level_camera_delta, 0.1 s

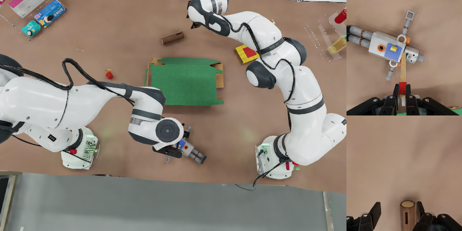R 111 999 840, -17 97 16, 37 21 -90, 64. L 19 927 177, 9 98 18, -97 4 24, 13. Camera 1114, 1 96 26, 100 -1 0

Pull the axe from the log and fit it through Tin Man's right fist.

R500501499500500500501 L473488418534530491487
